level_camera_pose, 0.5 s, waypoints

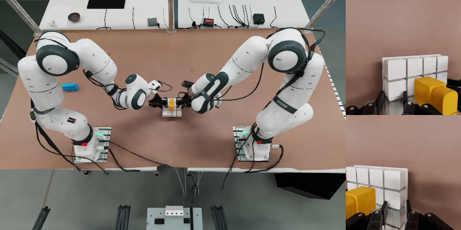R 42 1049 505, -44 90 -2, 90 44 -1, 34. L -66 1050 505, 44 90 -1, 90 -44 1, 34. Camera 1109, 0 92 39, 100 1 0
R511762376456590498590544499034 L484762376544590499590456501034

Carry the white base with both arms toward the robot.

R511770376456590500590544501000 L484770376545589500589455500000
